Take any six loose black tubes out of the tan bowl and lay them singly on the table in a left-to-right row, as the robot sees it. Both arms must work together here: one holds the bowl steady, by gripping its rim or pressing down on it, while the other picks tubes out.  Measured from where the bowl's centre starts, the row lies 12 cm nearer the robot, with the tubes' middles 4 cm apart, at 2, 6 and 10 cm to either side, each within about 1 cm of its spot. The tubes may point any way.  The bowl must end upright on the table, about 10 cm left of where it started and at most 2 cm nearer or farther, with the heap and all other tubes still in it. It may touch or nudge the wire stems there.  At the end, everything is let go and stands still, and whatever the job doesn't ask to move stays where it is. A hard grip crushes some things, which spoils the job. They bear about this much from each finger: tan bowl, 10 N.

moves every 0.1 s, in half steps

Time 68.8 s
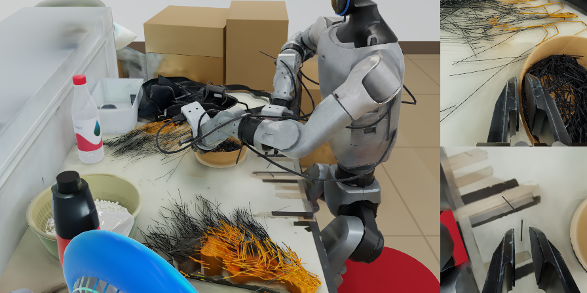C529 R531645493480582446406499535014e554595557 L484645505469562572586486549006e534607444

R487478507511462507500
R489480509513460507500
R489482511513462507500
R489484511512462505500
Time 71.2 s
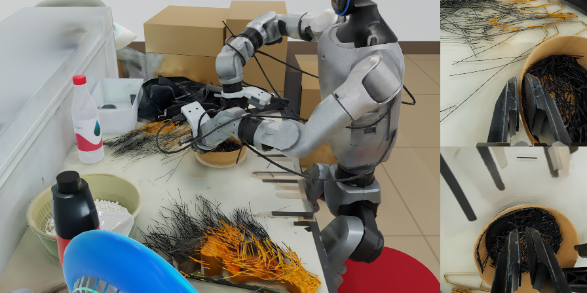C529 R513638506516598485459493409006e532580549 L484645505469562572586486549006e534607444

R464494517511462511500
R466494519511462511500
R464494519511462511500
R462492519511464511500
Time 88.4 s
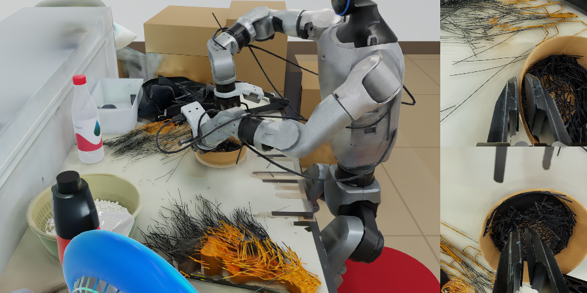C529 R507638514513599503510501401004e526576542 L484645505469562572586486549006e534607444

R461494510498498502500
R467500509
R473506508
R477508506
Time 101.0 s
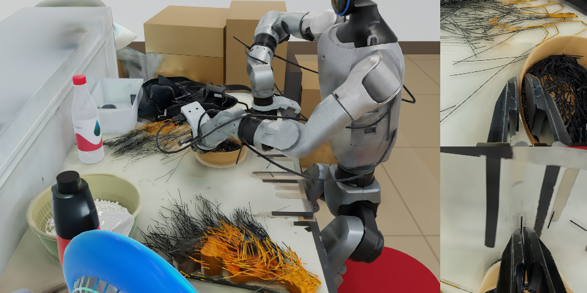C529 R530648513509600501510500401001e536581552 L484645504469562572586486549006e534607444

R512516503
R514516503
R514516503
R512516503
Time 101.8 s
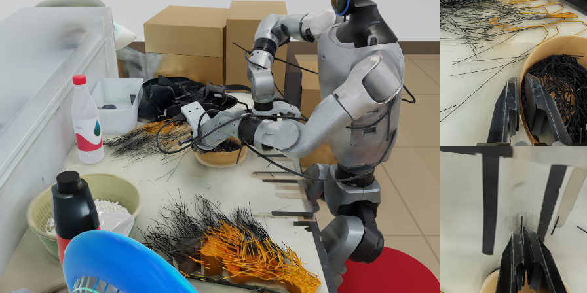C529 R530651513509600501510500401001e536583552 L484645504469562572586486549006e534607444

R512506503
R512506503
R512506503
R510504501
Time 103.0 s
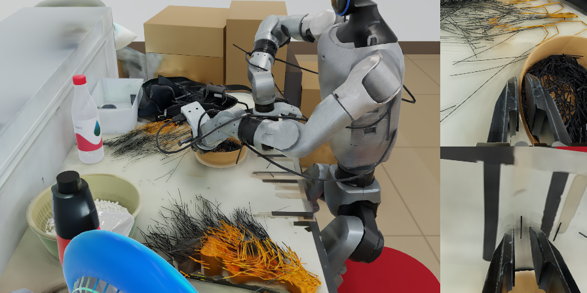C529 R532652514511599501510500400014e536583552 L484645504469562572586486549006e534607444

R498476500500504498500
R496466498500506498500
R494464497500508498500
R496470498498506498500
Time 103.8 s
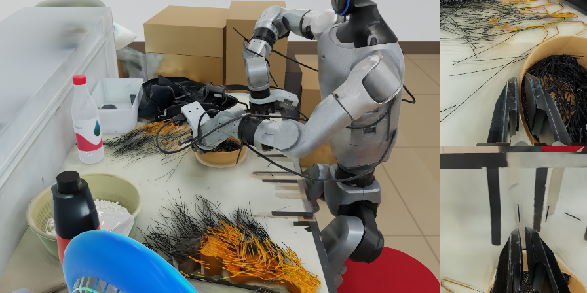C529 R530642514517599498498499400004e536578553 L484645504469562572586486549006e534607444

R478472502499520494500
R474476504499522494500
R468476503499522494500
R470478503498520496500
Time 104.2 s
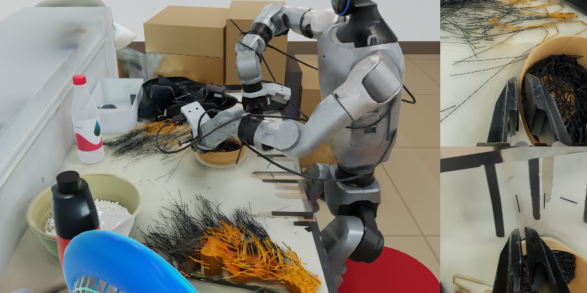C529 R526639515521598496486499401004e536576553 L484645504469562572586486549006e534607444

R468484503498520496500
R463490505498520496500
R459492504499520494500
R459492504498520496500
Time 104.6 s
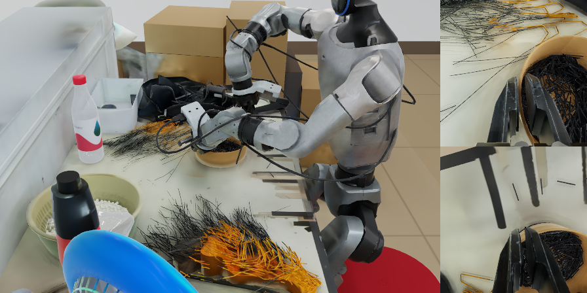C529 R521638515525597493474500403004e534576552 L484645504469562572586486549006e534607444

R459494504498520496500
R459494504498520496500
R458494502498520496500
R459494504498520496500
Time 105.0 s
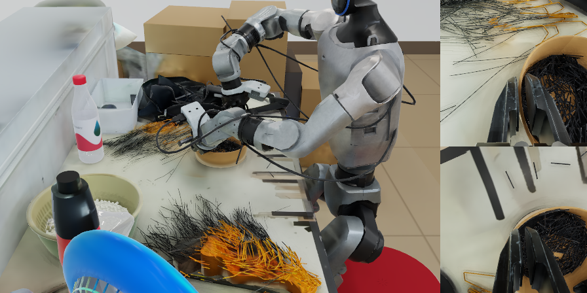C529 R517638516528596490465501406004e532577550 L484645504469562572586486549006e534607444

R470494503498514498500
R474498504498510500500
R474502502498506502500
R474504500
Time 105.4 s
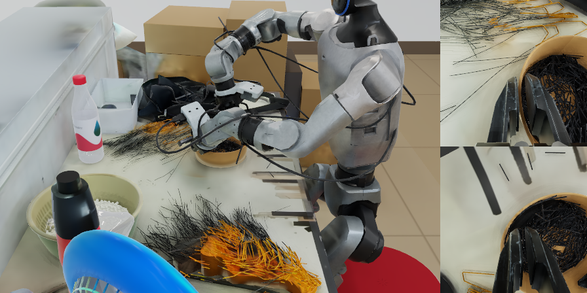C529 R513639516530595488460501408004e531579548 L484645504469562572586486549006e534607444

R474504504
R476504504500504502500
R478504504
R482502504e489492489
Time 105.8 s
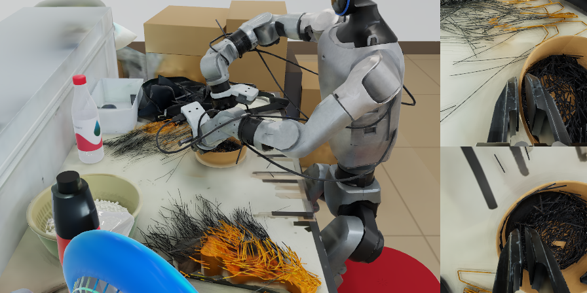C529 R510641516530595487458501409004e529580546 L484645504469562572586486549006e534607444

R486502503e491490491
R490504501
R494508501
R492506501
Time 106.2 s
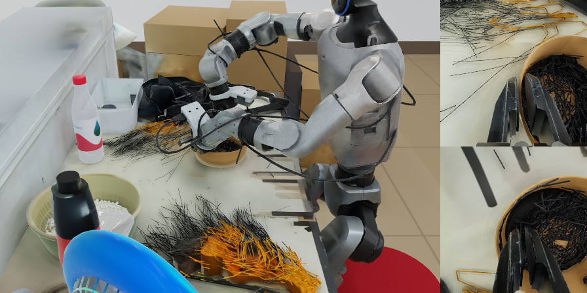C529 R510642517530594487458501409004e528580545 L484645504469562572586486549006e534607444

R492506501
R492506501
R492508501
R494508503
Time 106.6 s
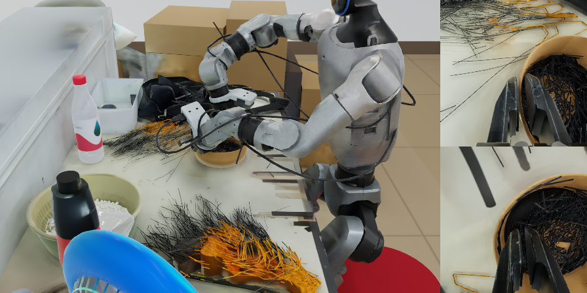C529 R510644517530594487458501409004e528581544 L484645504469562572586486549006e534607444

R492504503
R492504503
R492506501
R494508501
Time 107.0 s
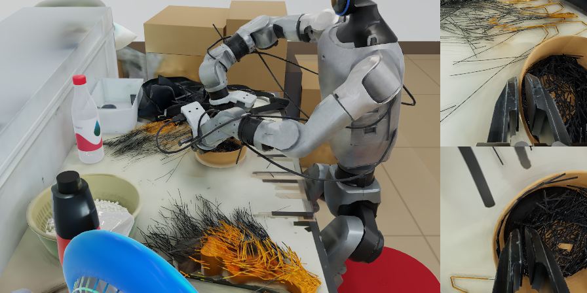C529 R510645517530594487458501409004e528582544 L484645504469562572586486549006e534607444

R494508501
R494504503
R492500503
R492498503
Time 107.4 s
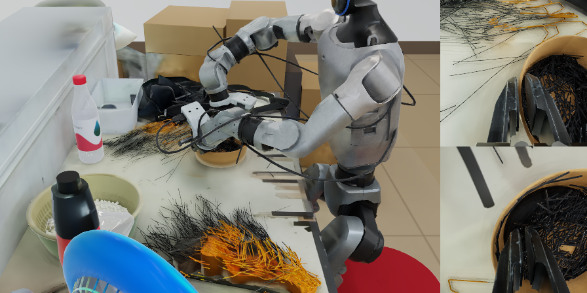C529 R510647517530594487458501409004e528582544 L484645504469562572586486549006e534607444

R492496501
R494496501
R494496501
R494496501
R494498501
R494498501
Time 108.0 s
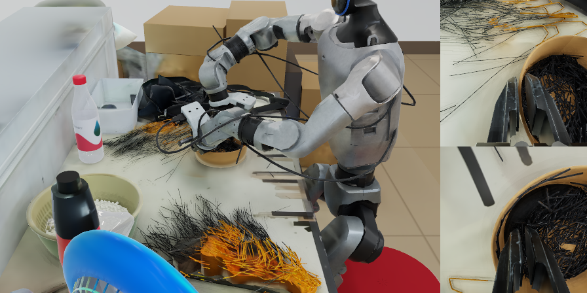C529 R509647517530595487458501409004e527582543 L484645504469562572586486549006e534607444

R496498502
hold
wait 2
R500502500
R500504502
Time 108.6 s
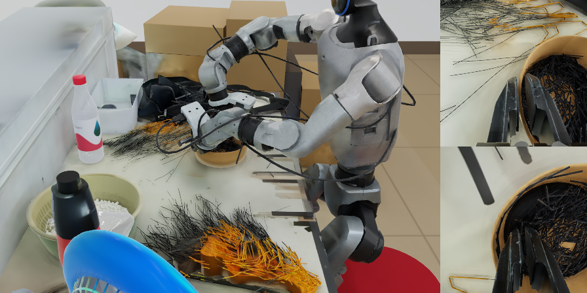C529 R509646517529595488458501409004e527582543 L484645504469562572586486549006e534607444

R500508500
R502510500
R504510498
R504510500
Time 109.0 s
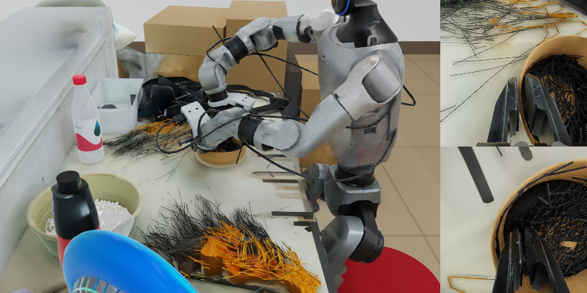C529 R508647517528595487458501409004e527583543 L484645504469562572586486549006e534607444

R504510498
R506512501
R506510501
R506508501
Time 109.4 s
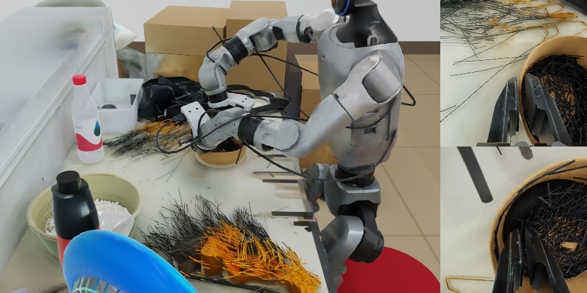C529 R508648517528595487458500409004e527583543 L484645504469562572586486549006e534607444

R506508501
R506508501
R506508501
R506508501
R506506501
R506506501
R506506501
R506506501
R506506501
R506506501
R506504501
R506504501
R506502499
R504500500
R504500500502502498496
hold
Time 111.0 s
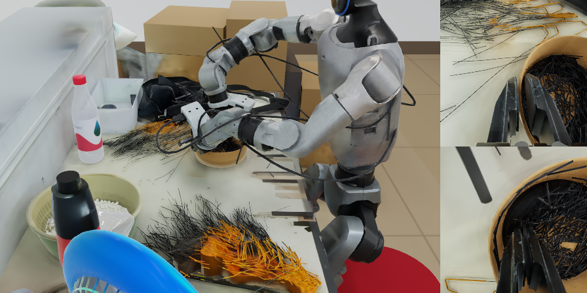C529 R508648517528595487458500409000e527583543 L484645504469562572586486549006e534607444

hold
hold
hold
R502496502500500498508
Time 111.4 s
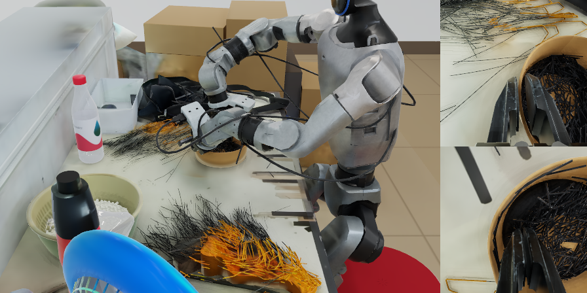C529 R508648517528595487457501410000e527583543 L484645504469562572586486549006e534607444

R500490500
R500482500
R498472500
R496464502
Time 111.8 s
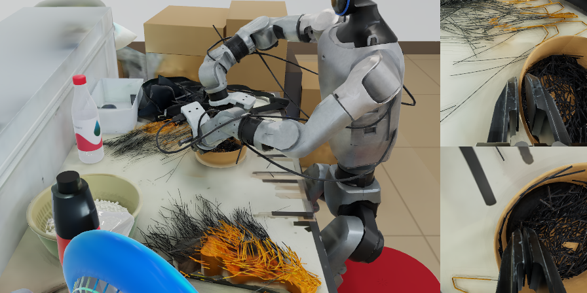C529 R509646518530595488457502410001e528582544 L484645504469562572586486549006e534607444

R498462504
R500468504
R498478498
R494486495
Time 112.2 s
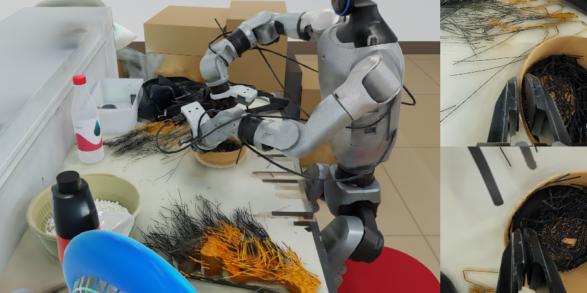C529 R510642519530595488457503410001e529579546 L484645504469562572586486549006e534607444

R490488495
R490490495
R490490495
R492490495
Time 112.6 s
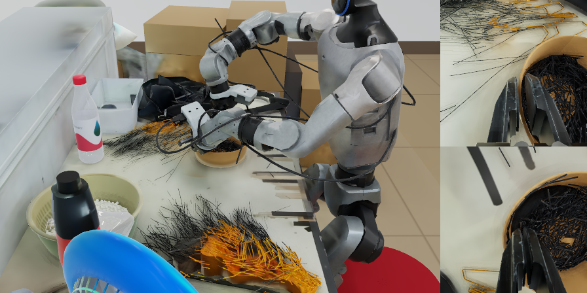C529 R510642519530595488457502410001e529579546 L484645504469562572586486549006e534607444

R494492497
R496496498
hold
hold
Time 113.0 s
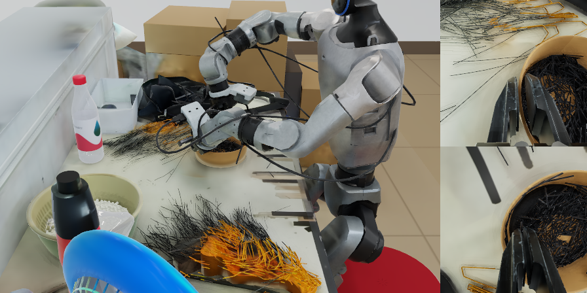C529 R509641518529595487457501410001e529579546 L484645504469562572586486549006e534607444

hold
R508490501
R516482503
R522476502
R522478502
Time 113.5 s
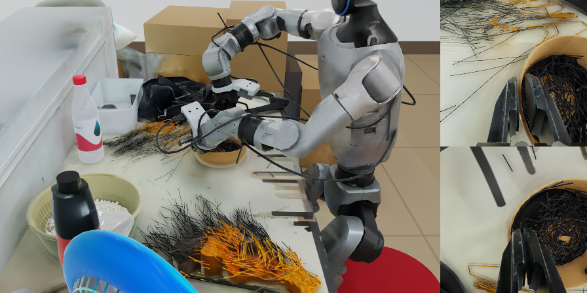C529 R511638519529595487457501410001e530577548 L484645504469562572586486549006e534607444

R526488502
R530496503
R534502503
R536506505
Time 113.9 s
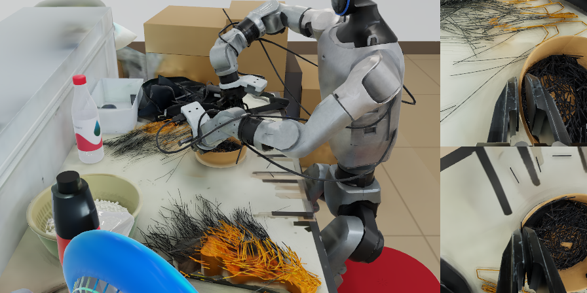C529 R516636520529595487457501410001e534574552 L484645504469562572586486549006e534607444

R533506507
R531510507
R533514507
R535518509
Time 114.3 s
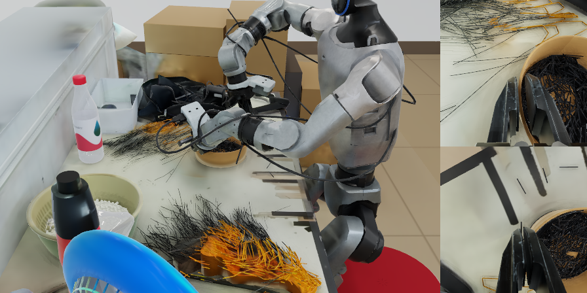C529 R521637521529595487457500410001e537573554 L484645504469562572586486549006e534607444

R535518509
R531516509
R529520509
R527524509
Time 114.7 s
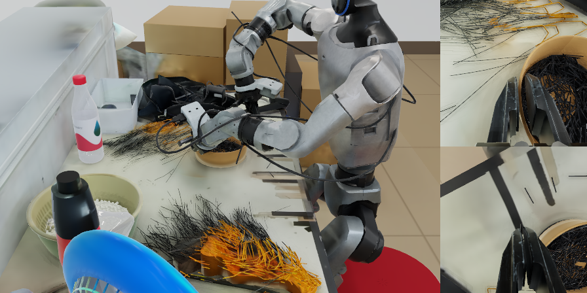C529 R526639522528595487457500410001e539572556 L484645504469562572586486549006e534607444

R527526509
R527524509
R525522508
R521520508
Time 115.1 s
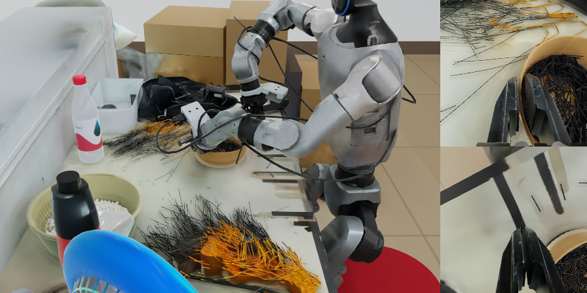C529 R529642522528595487457500410001e541573556 L484645504469562572586486549006e534607444

R517522508
R515522507
R514522505
R512522505
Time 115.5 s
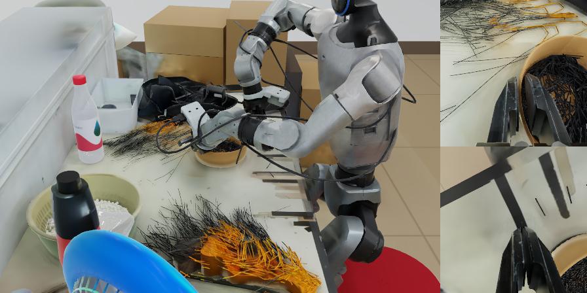C529 R530645523528595486457500410001e541574556 L484645504469562572586486549006e534607444

R512520505
R511518507
R512518505
R512518505
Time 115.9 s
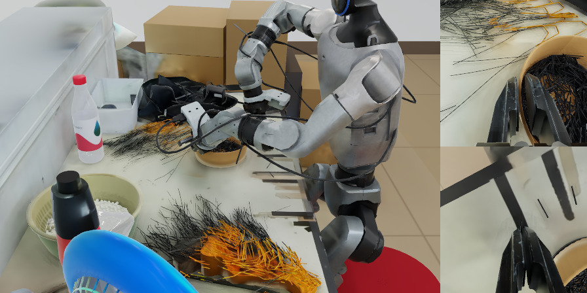C529 R531647523528595487457500410001e541575556 L484645504469562572586486549006e534607444

R512518505
R511516507
R511516507
R512518505
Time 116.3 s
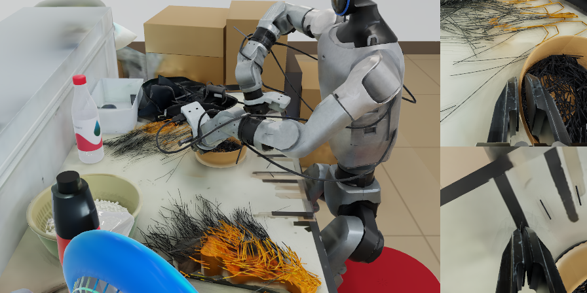C529 R531649523528595486457500410001e540576556 L484645504469562572586486549006e534607444

R512516505
R512516505
R512516505
R512516505
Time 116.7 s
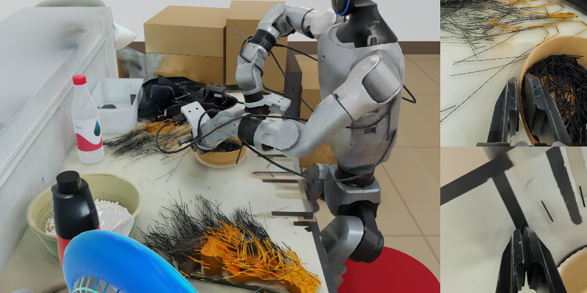C529 R531650523528595486457500410001e540577556 L484645504469562572586486549006e534607444

R509512507
R509508507
R512508505
R512506503
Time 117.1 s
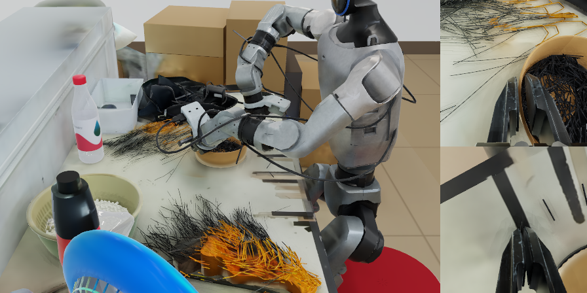C529 R531651523528595487457500410001e540577556 L484645504469562572586486549006e534607444

R512506503
R508504503
R506504501500500498514
R504504500500500500514
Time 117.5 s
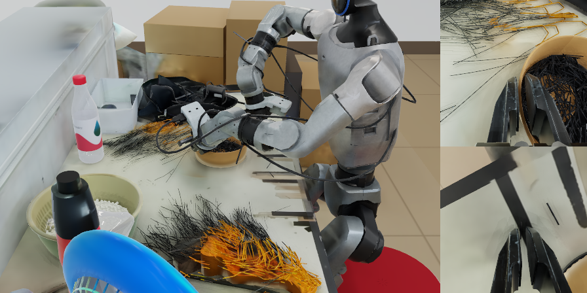C529 R532652523529595487457501410009e540578556 L484645504469562572586486549006e534607444

R502502500500500500508
hold
hold
hold
R498488500
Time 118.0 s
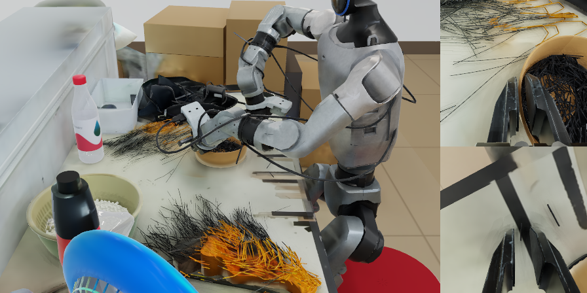C529 R533652523529595487457501410014e540578556 L484645504469562572586486549006e534607444

R498476500500504500500
R496466498
R494464495498504500500
R495472493
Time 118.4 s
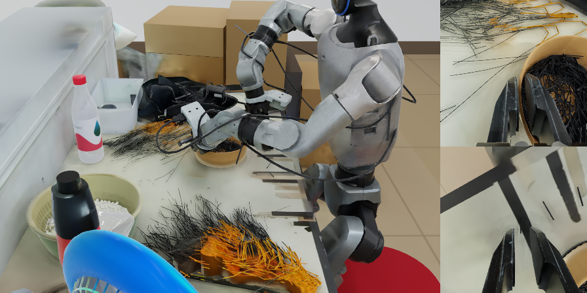C529 R532648524528595487455501411014e541575557 L484645504469562572586486549006e534607444

R493474491494516499500
R489474491492530499500
R481472490490542499500
R477474486490542499500
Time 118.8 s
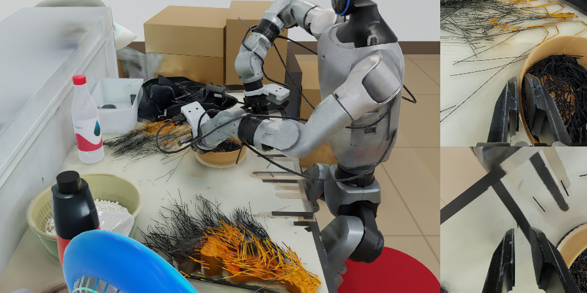C529 R531643523527594479440499420014e544572558 L484645504469562572586486549006e534607444

R475474486490542499500
R475476486490542499500
R473478485490544499493
R471480485490544499493
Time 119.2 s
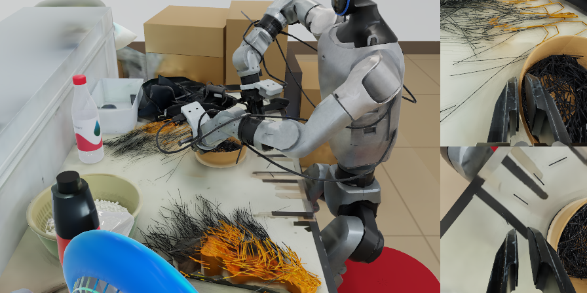C529 R527639521521593469422497438007e546569559 L484645504469562572586486549006e534607444

R469482485490544501500
R467484487490542501500
R467490487490542499500
R467492487490544499500
